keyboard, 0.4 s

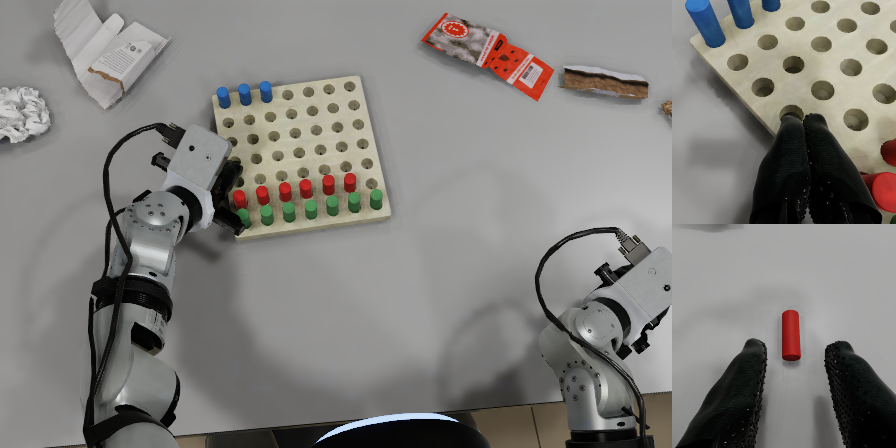R 344 918 260, 68 52 52, 61 0 -79, 30. L -122 939 405, 41 60 69, 86 1 -51, 0. Camera 963, 0 94 34, 100 0 0

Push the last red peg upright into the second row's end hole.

R> d10 f18 w7 q1
